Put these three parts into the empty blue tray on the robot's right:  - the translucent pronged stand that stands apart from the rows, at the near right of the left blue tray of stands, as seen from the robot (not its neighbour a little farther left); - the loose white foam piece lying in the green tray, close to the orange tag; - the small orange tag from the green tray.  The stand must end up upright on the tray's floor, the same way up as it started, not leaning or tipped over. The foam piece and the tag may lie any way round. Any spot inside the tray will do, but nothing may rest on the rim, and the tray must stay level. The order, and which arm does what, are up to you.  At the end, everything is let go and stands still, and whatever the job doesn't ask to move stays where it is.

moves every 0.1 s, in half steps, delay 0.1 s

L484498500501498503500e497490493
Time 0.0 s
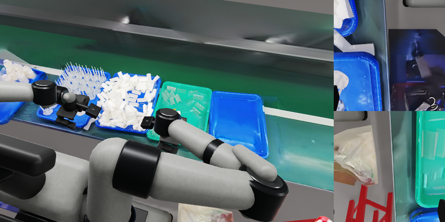C557 R505698346502600501530498595089e540610279 L413698371497600499473498404089e347608335

R495498501 L440496499499492509500e489464472
R495498501 L382488494498480515500e479430438
R496500500 L338472493502468515500e473410402
R496500500 L323458484507456511500e474410370
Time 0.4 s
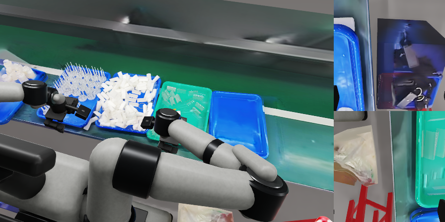C557 R505698346502600501530498595089e540610279 L394697367490599494485493401089e345599324

R496500500 L331454466508448502500e479426349
R497500501 L358458456510446495500e488450343
L394468455514450488500e496476352
L434478467517462484500e500496381
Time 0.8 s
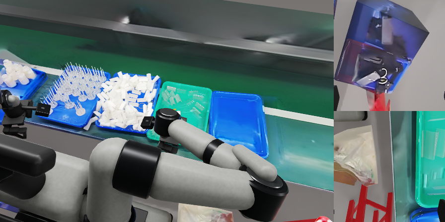C557 R505698346502600501530498595089e540610279 L364691355494600494523495403089e342588298

L467486485513478487500e501502426
L486494496506490494500e502502471
L496500500
hold
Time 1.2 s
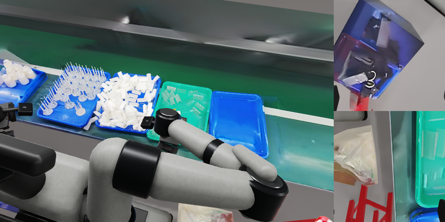C557 R505698346502600501530498595089e540610279 L361689354501600499532499405089e342588286

hold
hold
R504506528500494500460
R507514558500490500460
R508514568500488500464
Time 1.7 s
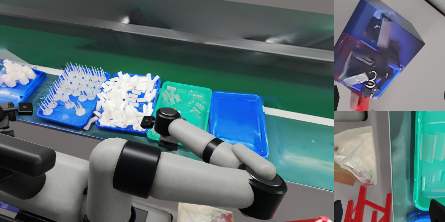C557 R506699351502600501527499596053e540612282 L361689354500600500532500405089e342588286

R500512566500486500485
R501514568499486502500
R502510569502488501500
R503512568502488501500e487516544
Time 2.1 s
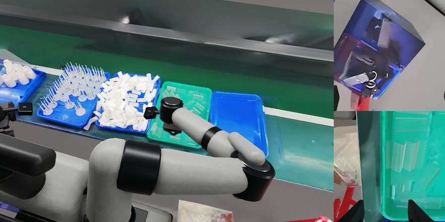C557 R507702365502600501519499598037e538617291 L361689354501600500532500405089e342588286

R502516567499486502500e485518547
R503510565500488500500
R500510566500486500500
R500512570499486502500
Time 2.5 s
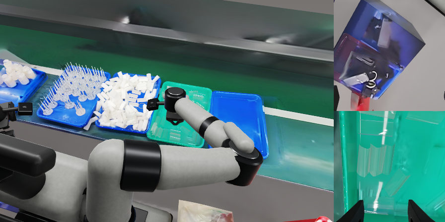C557 R508705377501600500510500600037e536621299 L361689354501600500532500405089e342588286

R501512564500488500500
R498516553499490502500
R496518542499490502500
R500514535499492502500
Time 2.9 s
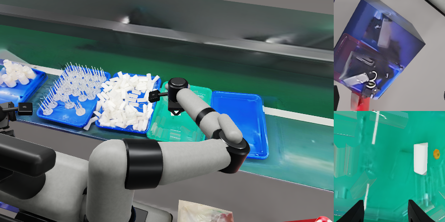C557 R510707389501600501503499600037e532625306 L361689354501600500532500405089e342588286

R496508521
R497510517
R499514513
R500516512
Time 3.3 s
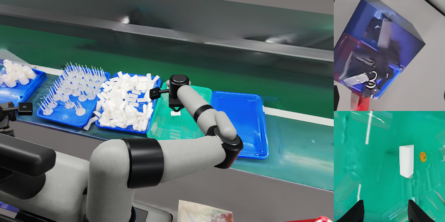C557 R510709393501600500501500600037e530627310 L361689354501600500532500405089e342588286

R498514511500498500500
R498510511
R497508510
R499508509
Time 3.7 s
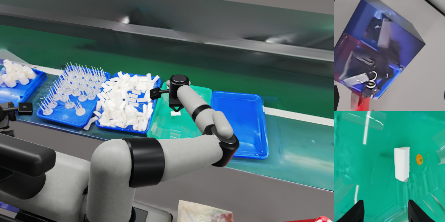C557 R510711395501600500500500600037e529629311 L361689354501600500532500405089e342588286

R499510509
R500508507500498500500
R498506503
R498502503
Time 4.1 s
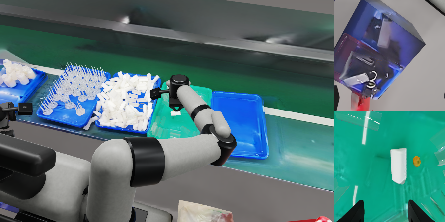C557 R510713396501600500500500600037e528630312 L361689354501600500532500405089e342588286

hold
hold
hold
hold
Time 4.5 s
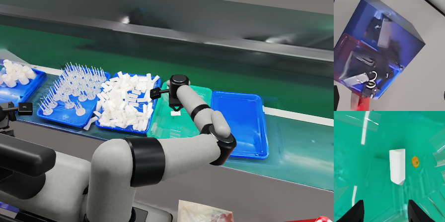C557 R510713396501600500499500600037e527631313 L361689354501600500532500405089e342588286

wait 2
R499526513500496500500
R497548524500492500500
R492548516499494502500
R487540506
R495532504
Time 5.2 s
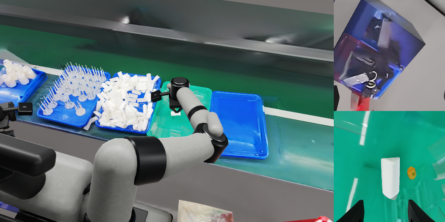C557 R510722399501600499495501600037e524636316 L361689354501600500532500405089e342588286

R499530502
R498528499
R497522501
R496516502
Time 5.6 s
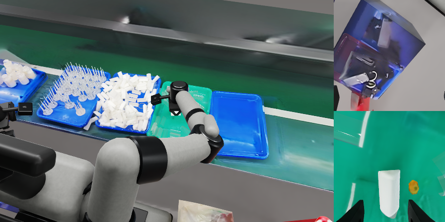C557 R510727399501600500496501600037e522639317 L361689354501600500532500405089e342588286

R499512502
R499510502
R499510502
R499512502
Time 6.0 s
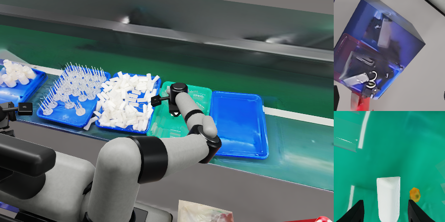C557 R510729399501600500496500600037e521640317 L361689354501600500532500405089e342588286

R499512502
R499506502
hold
hold
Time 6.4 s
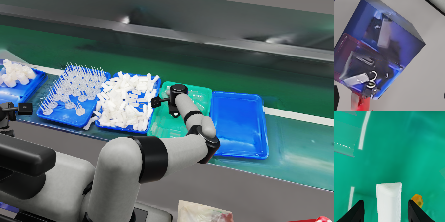C557 R510731399501600499496501600037e521641318 L361689354501600500532500405089e342588286

hold
hold
R499500502500500500469
R499500502500500500469
R500500500500500500483
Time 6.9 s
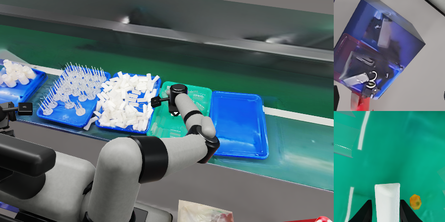C557 R509731399501600500496500600010e521641318 L361689354501600500532500405089e342588286

hold
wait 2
R501464498500500500504
R503426499
R522414499
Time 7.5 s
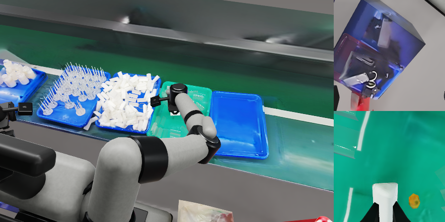C557 R508725399499600500495500600010e523638316 L361689354501600500532500405089e342588286

R540428492
R559462475498506499500
R573484469496508500500
R546496479497506501500
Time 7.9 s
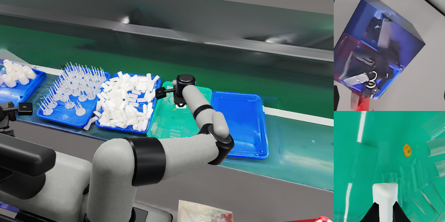C557 R519715397501600501497499600010e528631312 L361689354501600500532500405089e342588286

R542498481497506501500
R553500478499506502500
R567500475500508500500
R582504468498510499500
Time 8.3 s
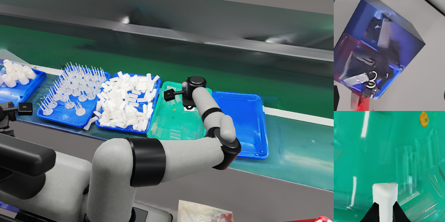C557 R528714394501600501500499600010e531629309 L361689354501600500532500405089e342588286

R575506468497510501500
R570504473499510502500
R569504472499508502500
R570504470499508502500
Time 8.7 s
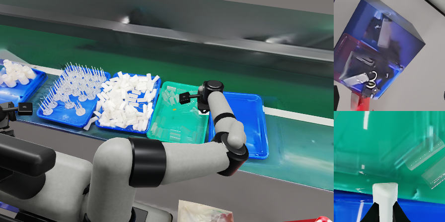C557 R543714389501600500505499600010e534628305 L361689354501600500532500405089e342588286

R570504470499508502500
R570506473499508502500
R570506473499510502500
R554508477498508499500
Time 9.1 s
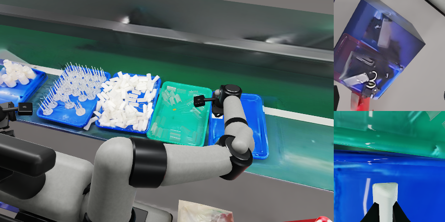C557 R557714384500600500510500599010e535628303 L361689354501600500532500405089e342588286

R543524479
R535536484500502500500
R523536486
R502536492
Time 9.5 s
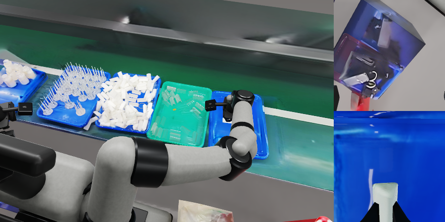C557 R566719380502600500513500599010e535631304 L361689354501600500532500405089e342588286

R496532502
R496530502
R497528498
R497522498
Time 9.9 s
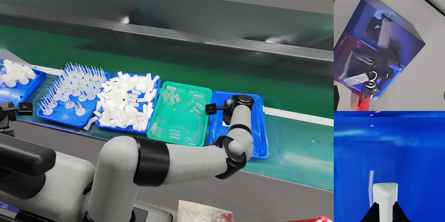C557 R566724380501600500513500599010e533634306 L361689354501600500532500405089e342588286

R496516500
R497514501
R498516499
R498516499
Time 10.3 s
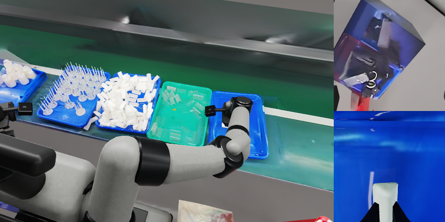C557 R566726381501600500513500599010e532636307 L361689354501600500532500405089e342588286

R497516498
R498512499
R498506499
R498504499
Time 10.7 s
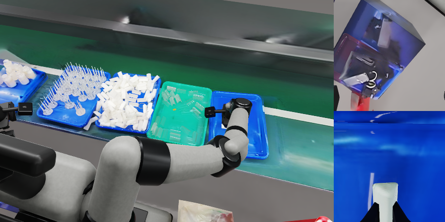C557 R566728381501600500513500599010e531637307 L361689354501600500532500405089e342588286

hold
hold
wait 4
R500498500500500500528
R500496500499500502528
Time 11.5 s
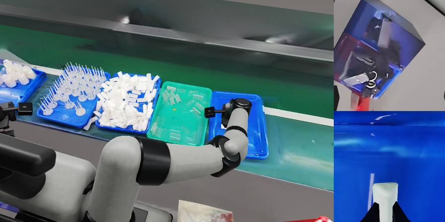C557 R566729381501600500513500599019e531637308 L361689354501600500532500405089e342588286

R501496498499500502518
hold
hold
hold
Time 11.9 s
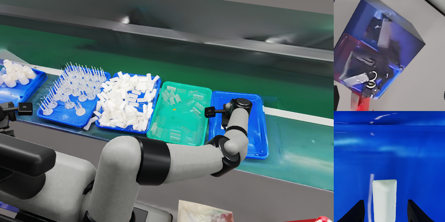C557 R566729381500600500513500599036e532636307 L361689354501600500532500405089e342588286

hold
R497464501500500500491
R491434504500500500491
R482426515502504497500
R470438522502508497500
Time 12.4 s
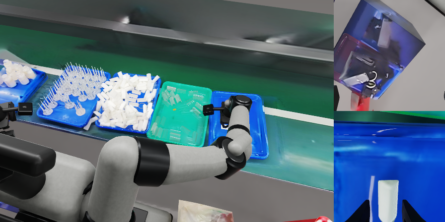C557 R563719382500600501513499599027e534633305 L361689354501600500532500405089e342588286

R446470523498508499500
R435492526498508499500
R439500524500506500500
R435500526501506503500
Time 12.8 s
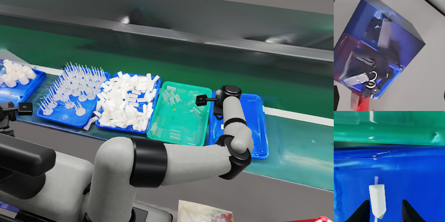C557 R552716386501600500519500598027e534629304 L361689354501600500532500405089e342588286

R435494531502510501500
R428496534500510500500
R446498523
R447498522499504502500
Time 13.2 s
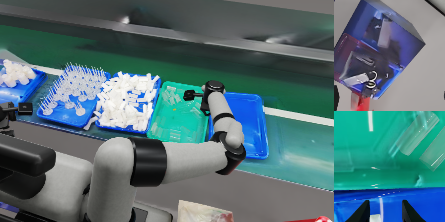C557 R540716392500600501524499597027e532630308 L361689354501600500532500405089e342588286

R444498522500508500500
R431498528500508500500
R441498525
R444496522502504501500
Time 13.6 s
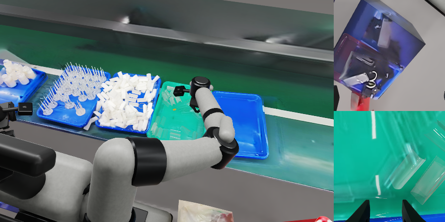C557 R529716397500600501528500596027e528632312 L361689354501600500532500405089e342588286

R444498522500510500500
R431500528500510500500
R444498522
R455500520500502500500
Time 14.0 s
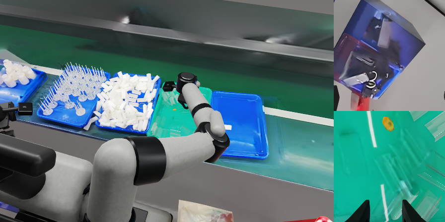C557 R517716402498600501533500594027e524634317 L361689354501600500532500405089e342588286

R467504515499506497500
R466506514499506497500
R468504511
R481514507
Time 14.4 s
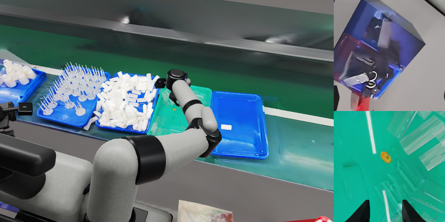C557 R510716405498600501536499593027e520635320 L361689354501600500532500405089e342588286

R495522501
R497522501
R495520501
R491516504
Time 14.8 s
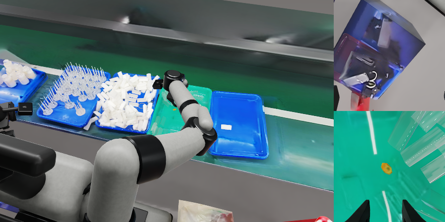C557 R510720405500600500537500593027e518637322 L361689354501600500532500405089e342588286

R493514503
R496514502501502498500
R496514502
R493514503
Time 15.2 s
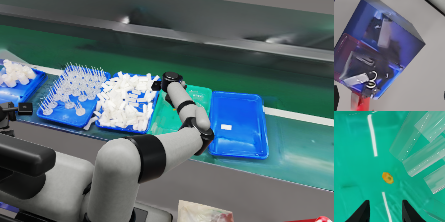C557 R509722405500600500537500593027e517638322 L361689354501600500532500405089e342588286

R496510502
R499504502
hold
hold
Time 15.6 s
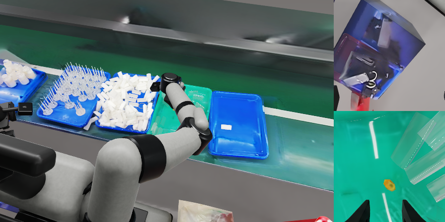C557 R508723405500600500537500593027e516639323 L361689354501600500532500405089e342588286

hold
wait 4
R502514501
R503526502
R503532499
